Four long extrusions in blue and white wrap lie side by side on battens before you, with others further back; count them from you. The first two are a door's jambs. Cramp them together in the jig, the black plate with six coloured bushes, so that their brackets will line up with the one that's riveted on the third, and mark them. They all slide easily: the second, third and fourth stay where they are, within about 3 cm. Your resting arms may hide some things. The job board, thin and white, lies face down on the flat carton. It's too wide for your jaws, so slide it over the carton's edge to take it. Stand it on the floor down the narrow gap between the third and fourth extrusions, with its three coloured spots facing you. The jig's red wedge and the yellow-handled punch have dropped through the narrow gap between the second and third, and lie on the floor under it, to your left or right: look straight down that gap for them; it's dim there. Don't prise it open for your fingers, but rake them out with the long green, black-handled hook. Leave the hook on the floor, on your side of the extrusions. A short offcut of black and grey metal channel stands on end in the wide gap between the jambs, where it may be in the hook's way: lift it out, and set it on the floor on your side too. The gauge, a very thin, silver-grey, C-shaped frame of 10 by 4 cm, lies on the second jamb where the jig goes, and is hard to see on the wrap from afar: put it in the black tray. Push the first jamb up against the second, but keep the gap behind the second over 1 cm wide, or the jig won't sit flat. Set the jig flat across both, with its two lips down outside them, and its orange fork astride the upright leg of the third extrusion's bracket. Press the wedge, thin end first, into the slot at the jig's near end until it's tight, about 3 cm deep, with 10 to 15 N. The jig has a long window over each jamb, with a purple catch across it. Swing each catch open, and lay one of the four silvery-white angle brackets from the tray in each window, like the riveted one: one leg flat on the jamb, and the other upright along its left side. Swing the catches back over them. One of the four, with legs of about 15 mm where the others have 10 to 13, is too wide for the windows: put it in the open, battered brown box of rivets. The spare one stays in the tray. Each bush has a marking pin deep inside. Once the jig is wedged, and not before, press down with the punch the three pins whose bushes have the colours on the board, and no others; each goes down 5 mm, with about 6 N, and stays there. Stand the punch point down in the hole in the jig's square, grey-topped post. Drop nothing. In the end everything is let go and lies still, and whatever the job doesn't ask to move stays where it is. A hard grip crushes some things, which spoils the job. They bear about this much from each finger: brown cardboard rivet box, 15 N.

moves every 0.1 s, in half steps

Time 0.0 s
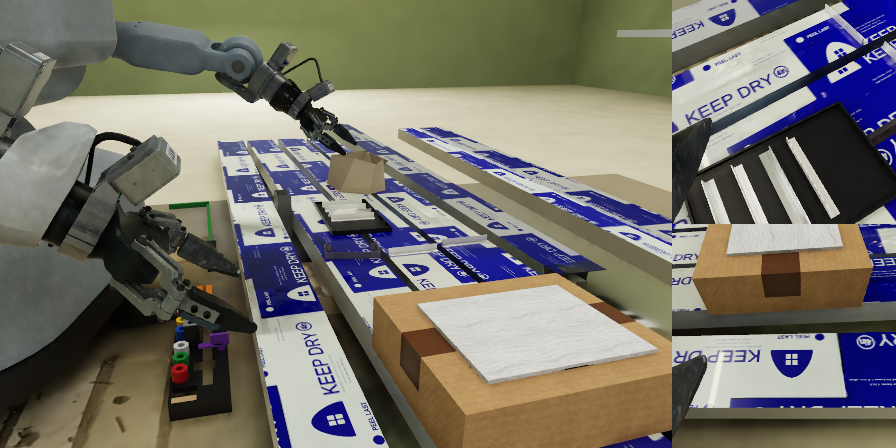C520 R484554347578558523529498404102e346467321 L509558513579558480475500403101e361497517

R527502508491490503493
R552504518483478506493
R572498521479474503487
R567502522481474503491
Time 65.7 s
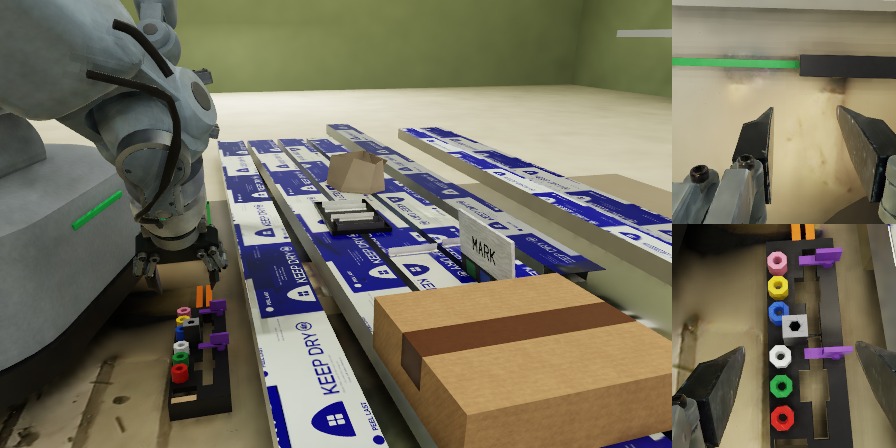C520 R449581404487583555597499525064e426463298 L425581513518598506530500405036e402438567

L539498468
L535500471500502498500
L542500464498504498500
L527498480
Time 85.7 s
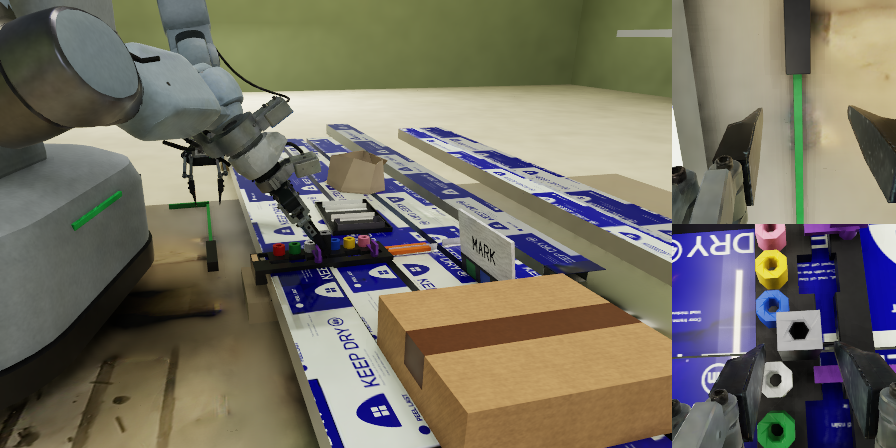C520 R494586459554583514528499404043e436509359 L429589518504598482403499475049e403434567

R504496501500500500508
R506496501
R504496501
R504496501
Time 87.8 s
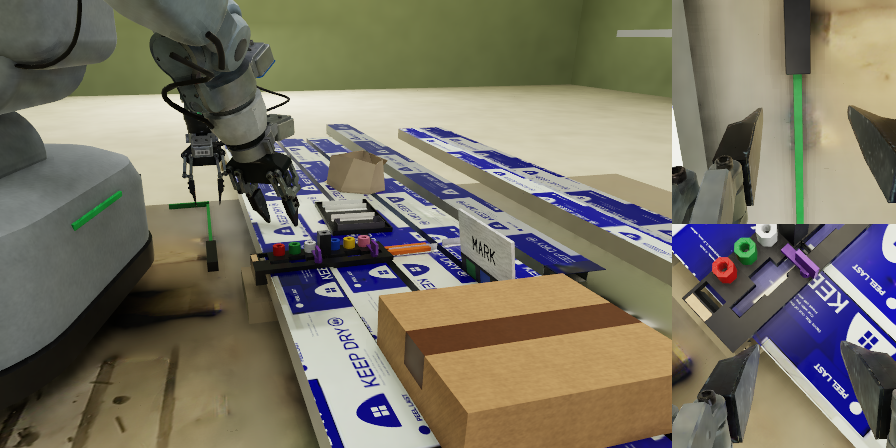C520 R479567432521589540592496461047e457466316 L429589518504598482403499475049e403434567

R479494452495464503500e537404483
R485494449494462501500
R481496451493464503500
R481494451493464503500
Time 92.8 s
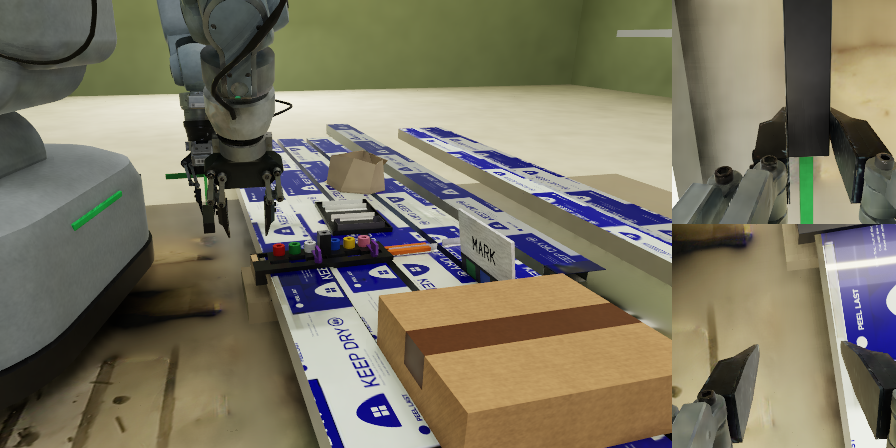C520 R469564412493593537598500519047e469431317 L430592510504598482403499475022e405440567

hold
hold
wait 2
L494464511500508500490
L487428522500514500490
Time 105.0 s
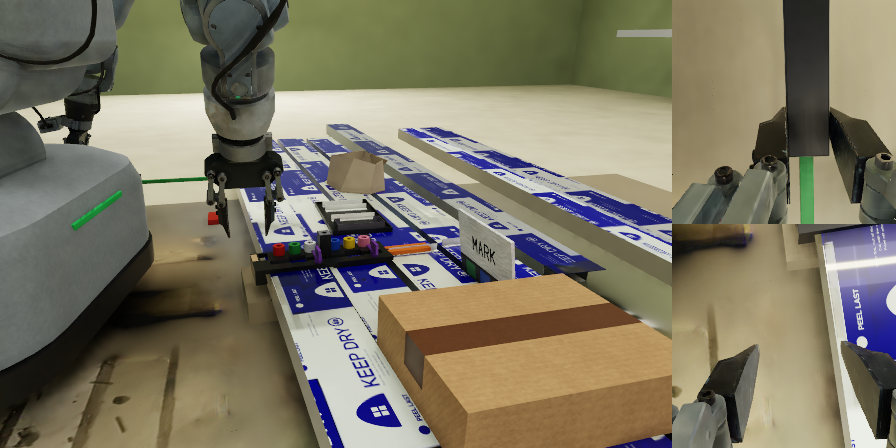C520 R469564412493593537598500519048e469431317 L347582537473596495476498597022e402430567

L576486495498482498490
L583496502500482498490
L580500504500482498490
L582500504499482496490
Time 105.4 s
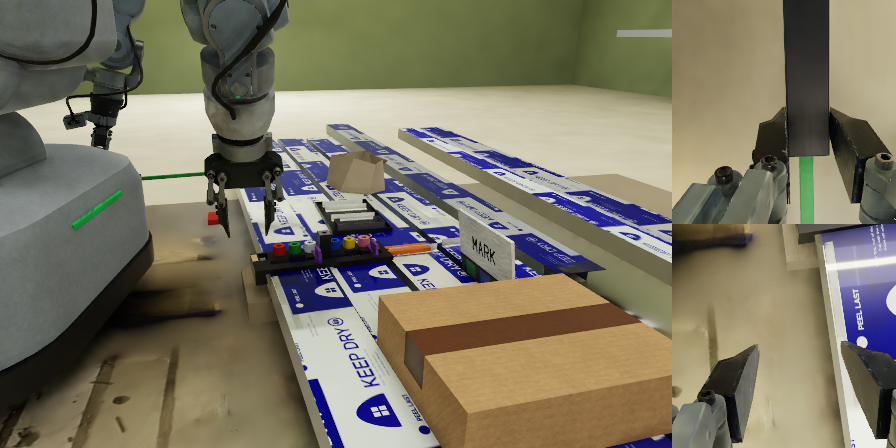C520 R469564412493593537598500519048e469431317 L361581537474596491463498593022e403423567

L580500506498482498490
L578500508500482498490
L582500506501482496490
L580498506500482498490
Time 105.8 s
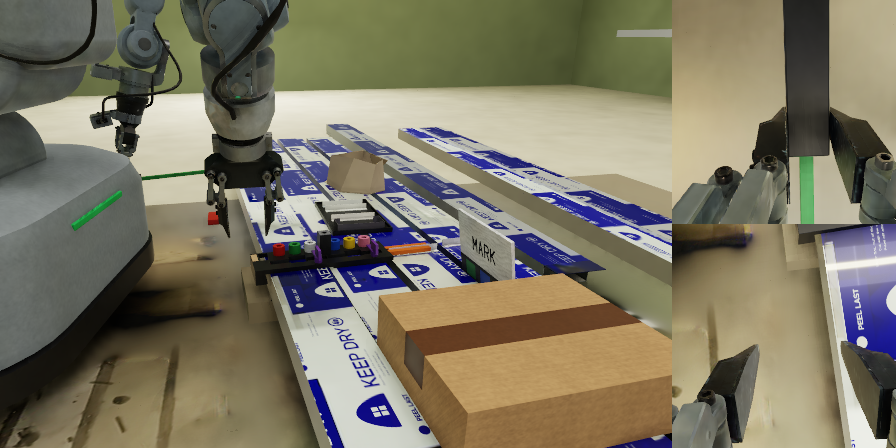C520 R469564412493593537598500519048e469431317 L375580538475596487451499587022e403419567

L582498506500484498490
L581500510501484496490
L579500510500482498490
L579498510500482498490
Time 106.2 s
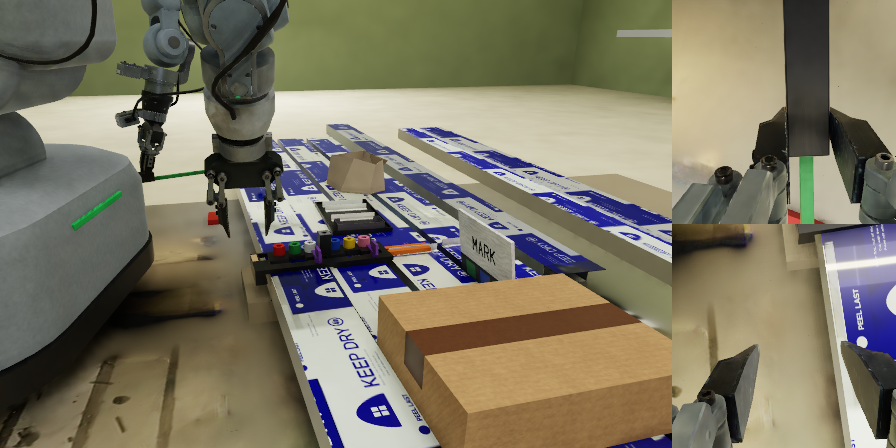C520 R469564412493593537598500519048e469431317 L389580538477596484440499580022e402417566

L584500507501482496490
L580500504502480498490
L580500496500478498490
L581500488501478496490
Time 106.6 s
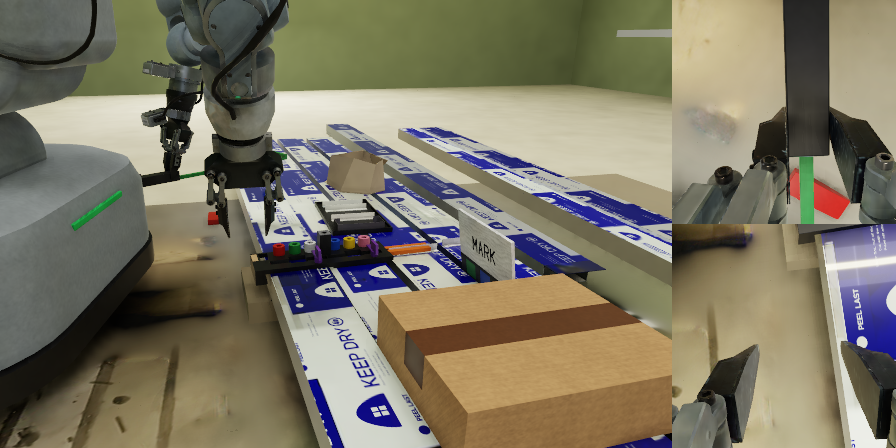C520 R469564412493593537598500519048e469431317 L404579538479596481428499570022e402418566

L577500483500478498490
L578502478500478498490
L575502471500476498490
L572502466500474498490
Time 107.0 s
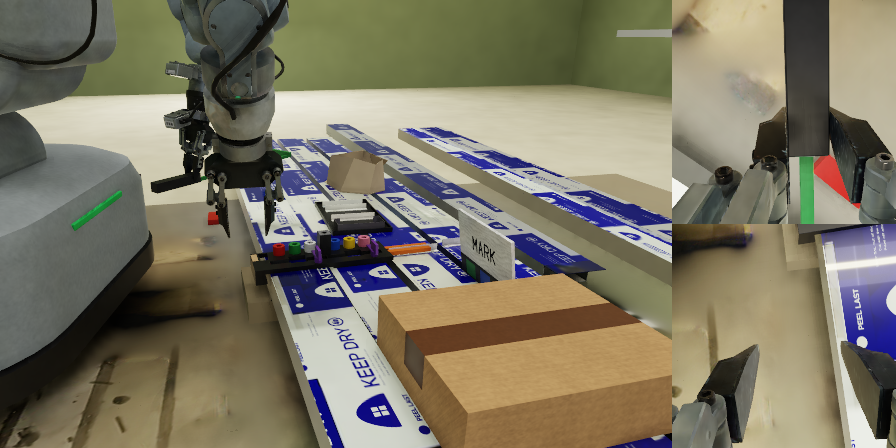C520 R469564412493593537598500519048e469431317 L417580533483596478417498556022e401421567

L565502455498476498490
L562502449499476496490
L553502441498476498490
L548502438498476498490
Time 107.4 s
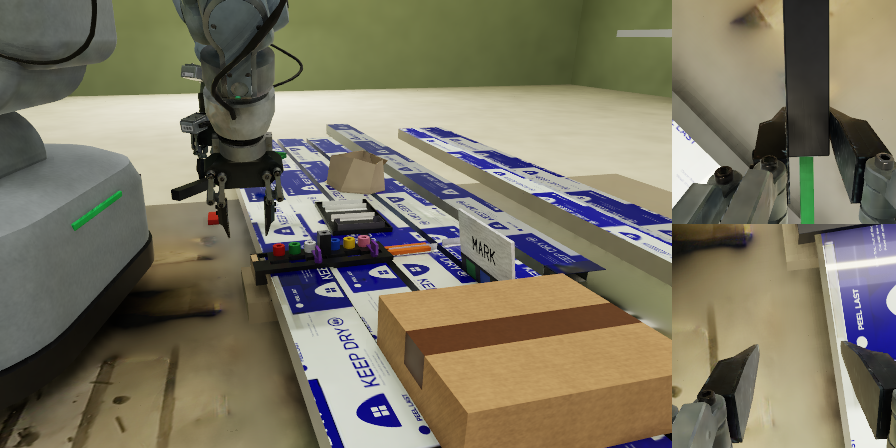C520 R469564412493593537598500519048e469431317 L428580524488596476408498540022e402427567

L543502432498478498490
L535502430498478498490
L530502426498478500490
L526502425498480500490
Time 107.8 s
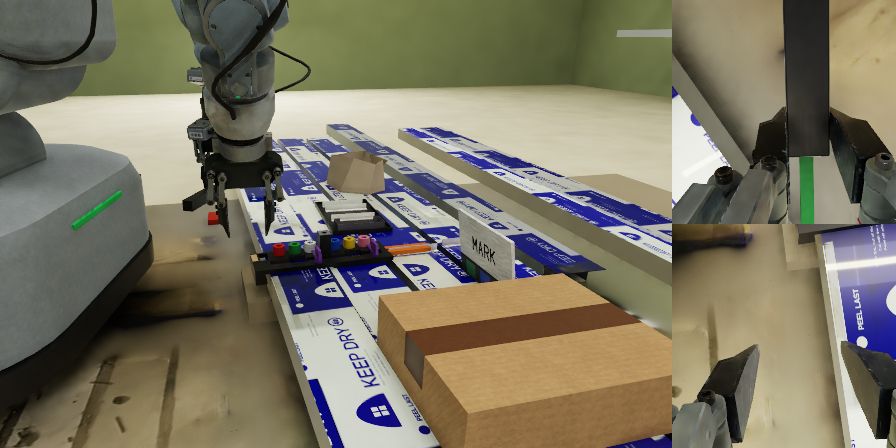C520 R469564412493593537598500519048e469431317 L433581513491596474404498526022e402432567

L522502422498482498490
L518502424498480498490
L512502423498482500490
L510504423498482500490
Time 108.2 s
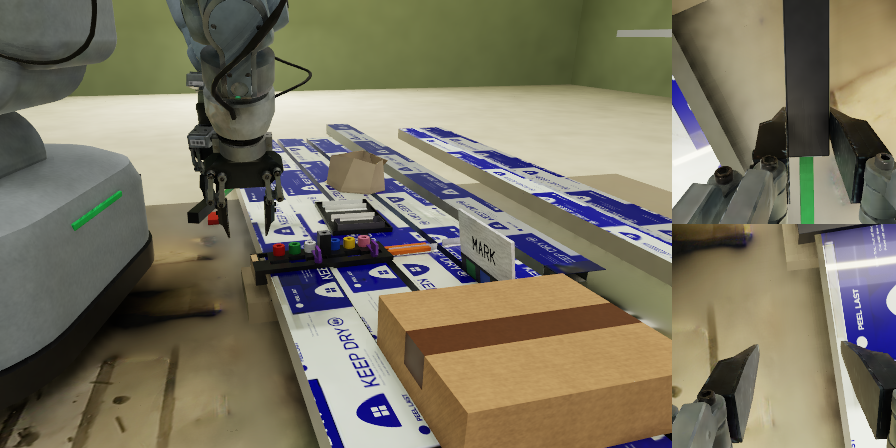C520 R469564412493593537598500519048e469431317 L436582499495596474401499513022e404440567

L510504421498482500490
L508502422498482500490
L508502422498482500490
L505504424498482500490
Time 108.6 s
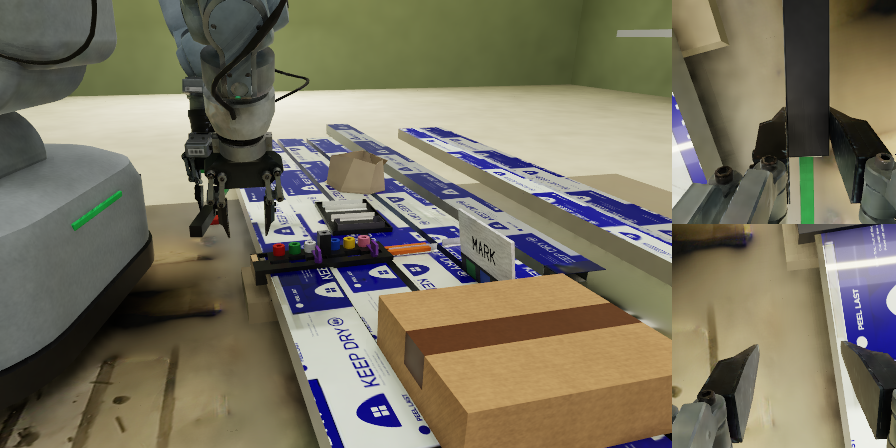C520 R469564412493593537598500519048e469431317 L437583482499596473400499497022e405453564

L508504422498484500490
L507502424498484500490
L510502423498482498490
L507504424498482500490
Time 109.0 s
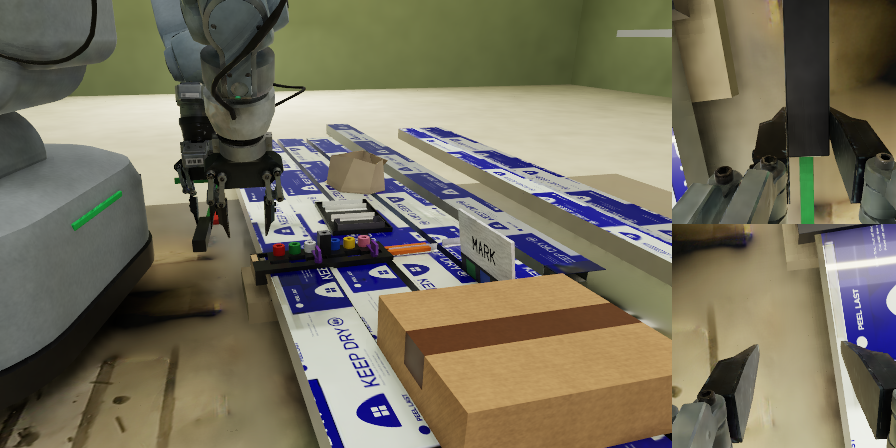C520 R469564412493593537598500519048e469431317 L439584470503596473401499486022e406464560

L503514428498484500490
L511526441504486499490
L510548461506492499490e610530454
L508562477502498498490
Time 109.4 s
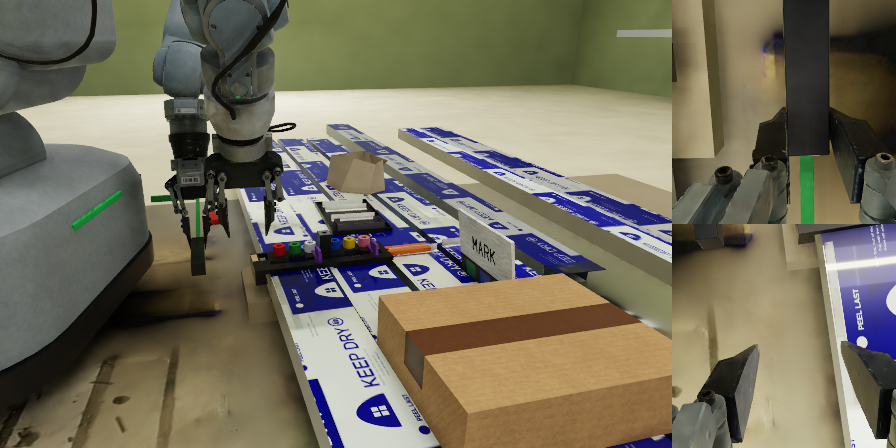C520 R469564412493593537598500519048e469431317 L440591455506596472403499475022e430470553

L507572497
L500570502
L499548508e530514478
L499538506e534508479
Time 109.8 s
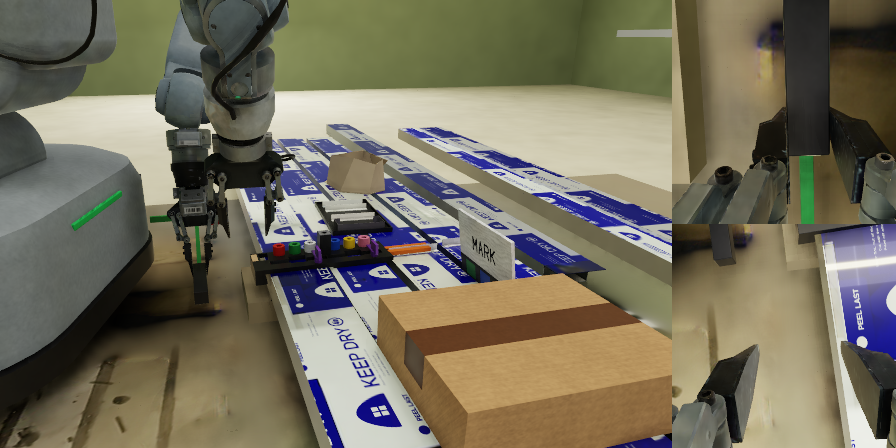C520 R469564412493593537598500519048e469431317 L439602455506596472404498474022e434475548

L506534503
L506534503
L502528502
L500520500e522506485
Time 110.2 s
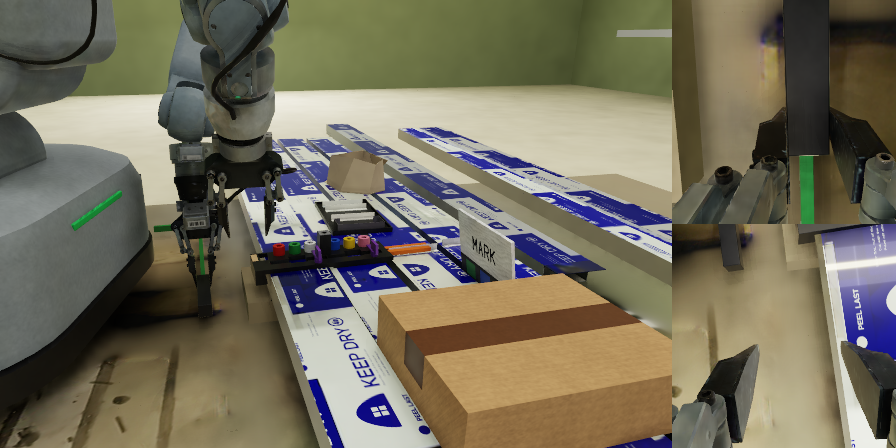C520 R469564412493593537598500519048e469431317 L440608455506596472404498474022e437477545

L500516500e527502484
L506516501
L506516503
L504516501
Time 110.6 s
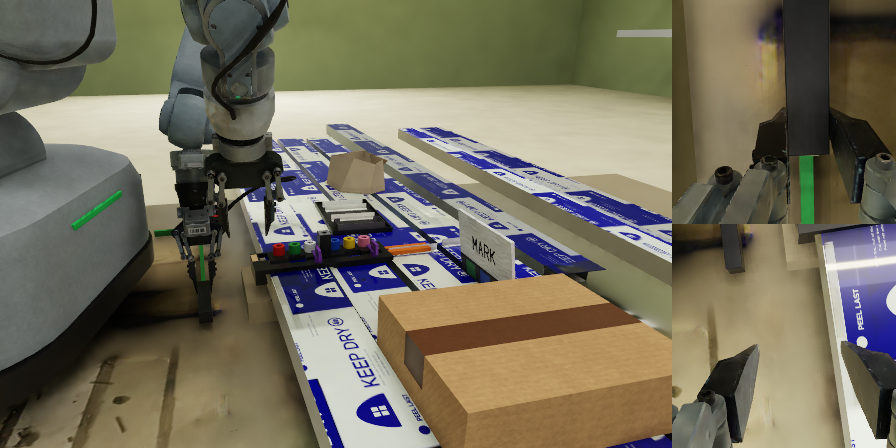C520 R469564412493593537598500519048e469431317 L440610455506596472404499474022e440477543

L500516500e519504485
L498512500e522502485
L504504501
L506502501
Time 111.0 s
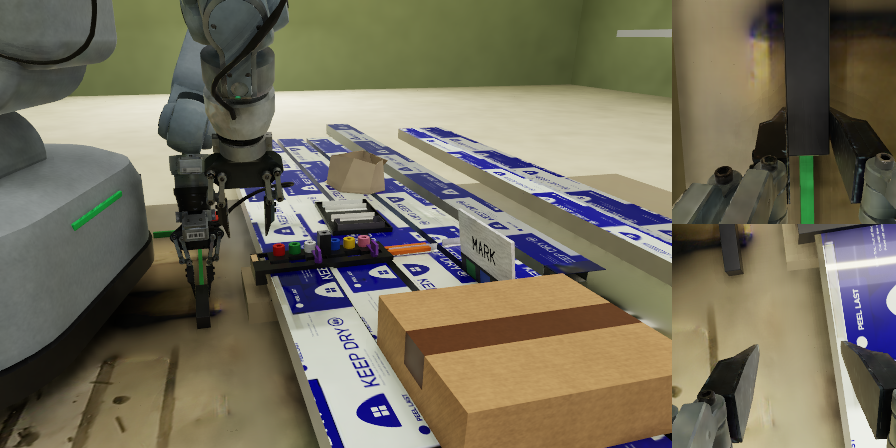C520 R469564412493593537598500519048e469431317 L439612455506596472403498474022e442478542

L506502501
L506502501
L506502501
L506502501
L506502501
L506502501
L506502501502500498522
L506502501502500498522
L506500501500500498520
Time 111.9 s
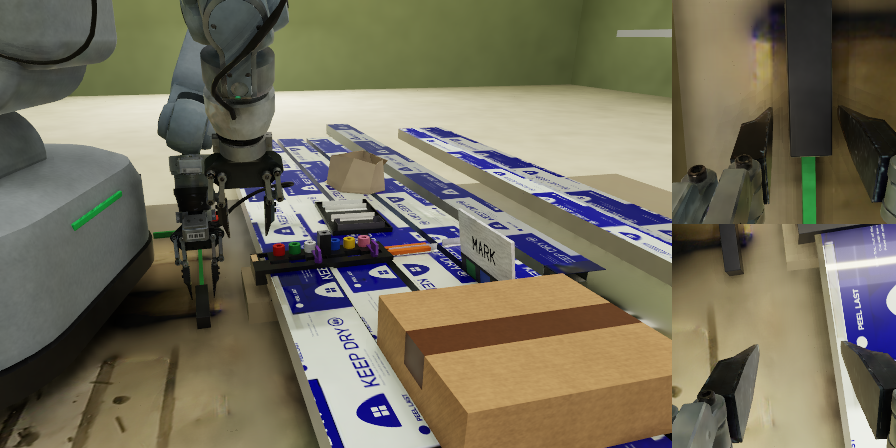C520 R469564412493593537598500519048e469431317 L439612455506596472403499474040e442478541

L504500501500500500506
hold
L504502503
hold
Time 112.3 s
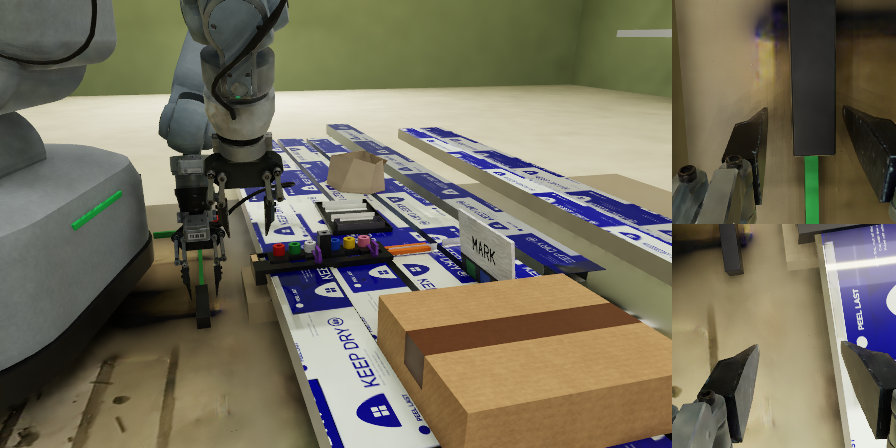C520 R469564412493593537598500519048e469431317 L440612455506596473403499474043e442477542

hold
L500468498
L500438500
L500422498
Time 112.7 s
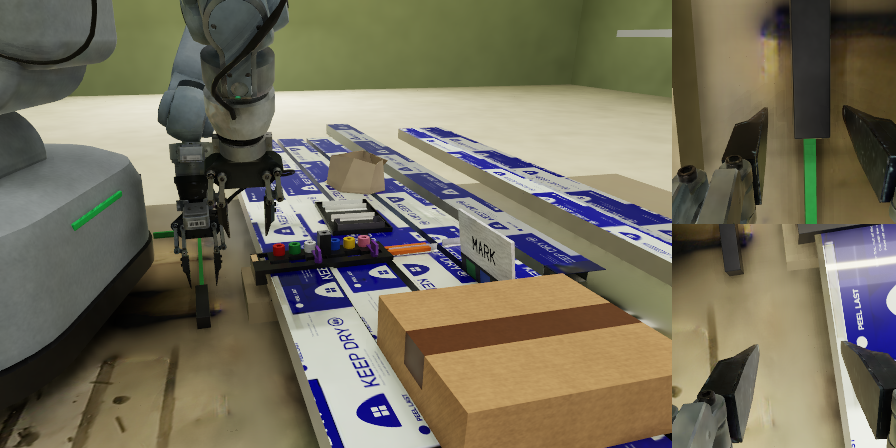C520 R469564412493593537598500519048e469431317 L440605456506596473403499474043e442474544

L499444494
L496452514e511458518
Re507490507 L492450537e508440529
Re509488509 L494460538
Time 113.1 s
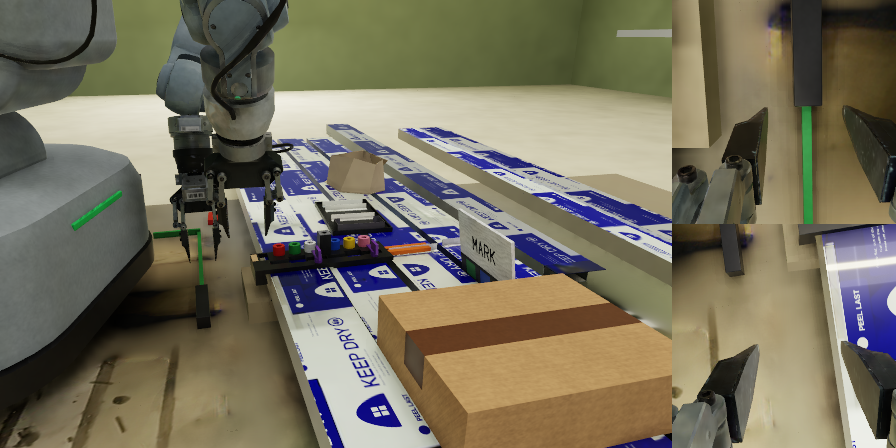C520 R469564412493593537598500519048e470430318 L439595461507596473404499474043e442465550

L489478543
L487490559500502500500
L484498577e479452529
L483498570502502500500e480454525
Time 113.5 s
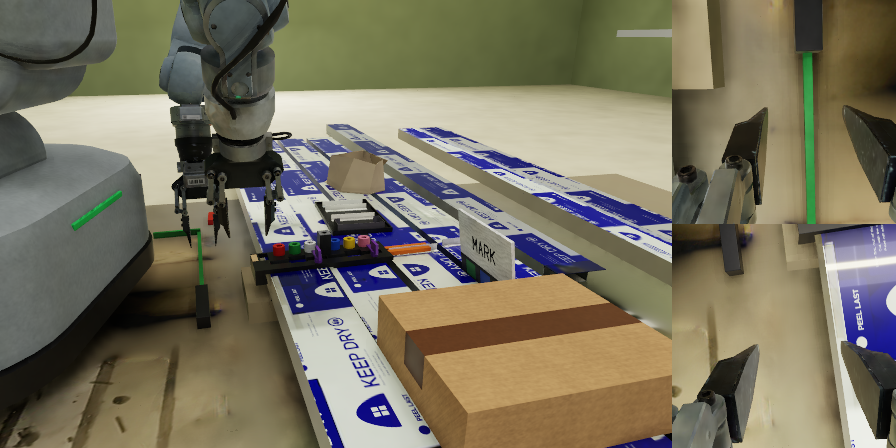C520 R469564412493593537598499519048e470430318 L437593470506596473403499475043e439457555

L485500575
L485500575
Re507488509 L486502577504500503500
Re509488509 L488500577
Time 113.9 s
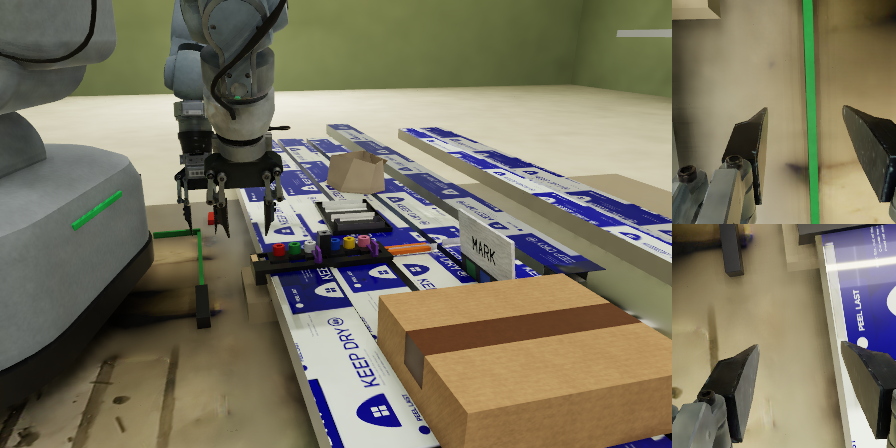C520 R469564412493593537598500519048e471429319 L434593486505596474403499476043e431448561

L491500575
L488502577
L486502577502500500500
L486500579
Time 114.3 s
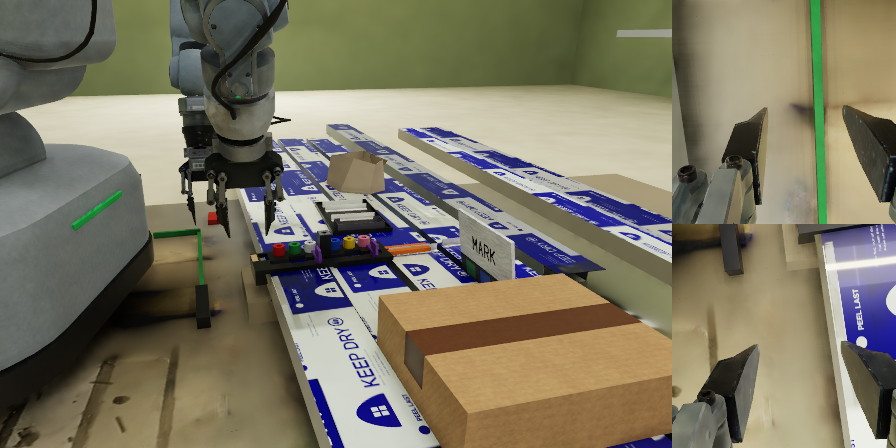C520 R469564412493593537598499519048e471429320 L432593501505596474403499477043e422441565

R485508522 L486500579504500501500
R469518544 L488502577
R455520556 L489500575502502500500
R455520556 L488500579
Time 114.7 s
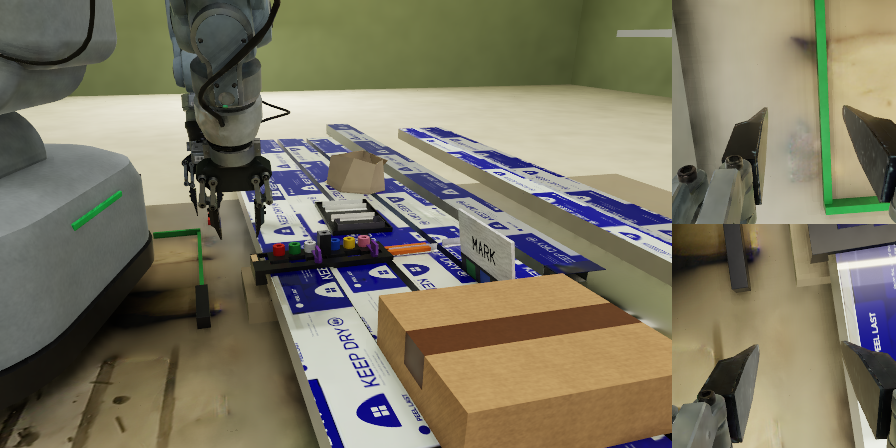C520 R464568419494593536598499519048e475434325 L429593515504597475402499478043e412435567

R457520556 L488502579504500499505
R457520558e528538553 L488502579504500499505
R457520558e528536557 L484500577
R459522555 L486500579
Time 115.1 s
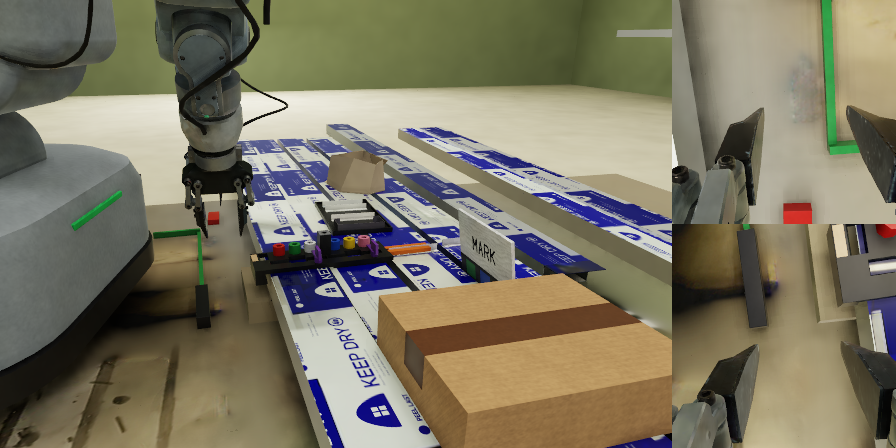C520 R456572431493593537598499519048e480443335 L426593530505597476402499478047e405432567

R462526551 L488500579
R464528553 L490502579504502501500
R464532551500496500500e521534572 L490500581
R464536549498494500500e522530580 L490500579
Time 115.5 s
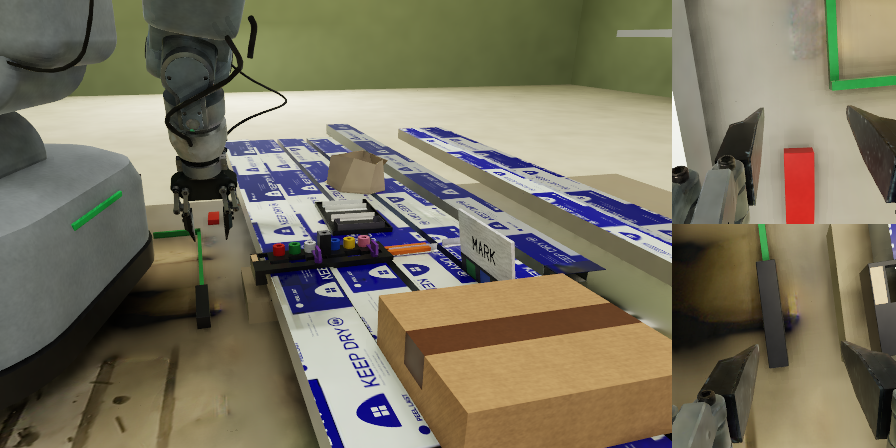C520 R449577440493593537598500520048e483451344 L424593542504597476402499480047e401430567

R474540539498492498500 L489500575
R480540527498494500500 L490500565
R485534522496496499500 L490500553
R492520513 L491500533
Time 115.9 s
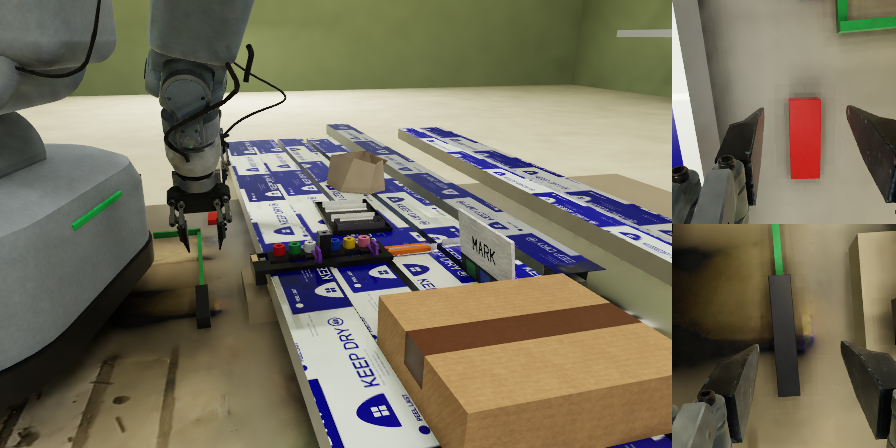C520 R445584446492593535597499524048e484457355 L423593554505597477402500479047e399430567

R492514513500498500500e504506527 L490500525
R494516511500496500500e504504527 L490500523502502502500
R495516509 L490500527
R495514507 L493500521
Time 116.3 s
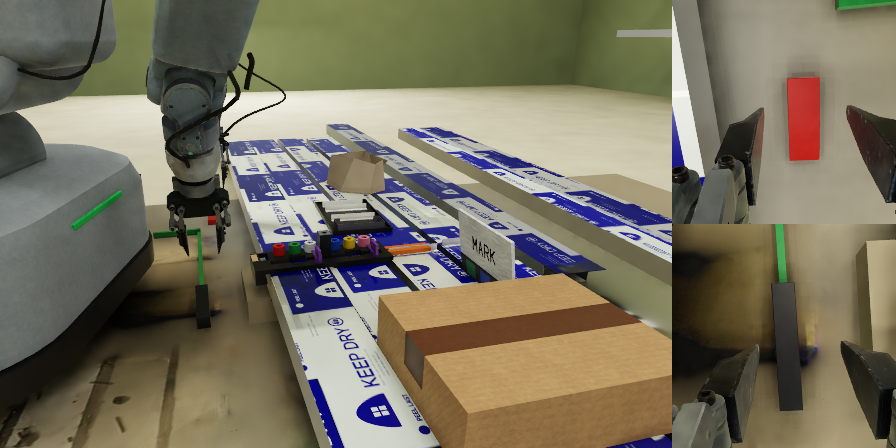C520 R443587449491593535597500526048e485459359 L422593559504597478402499480047e399429567

R493512507498498500500 L495500519
R493512507 L493500517
R495512507498498498500 L494500515
R495512507 L492502515
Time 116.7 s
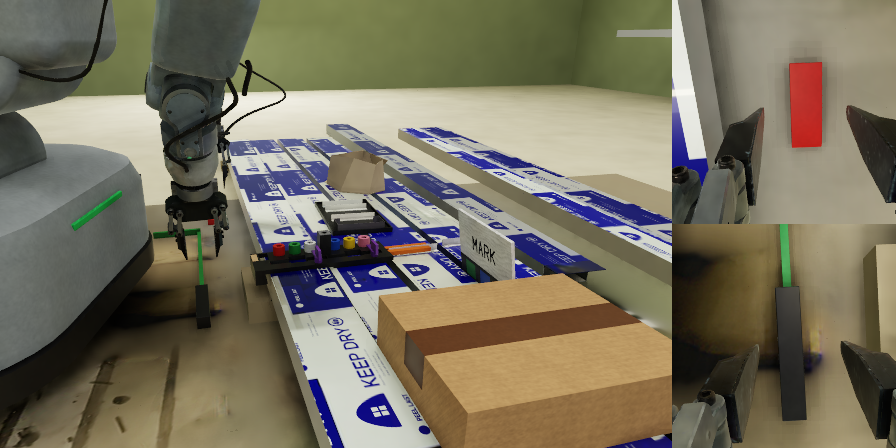C520 R442589451491594534596499527048e484461362 L422592562504597478402499480047e399429567

R495508505 L492502513
R500504502 L493500507
L494500501
L494500499
L496500499
L496500499
L496500501
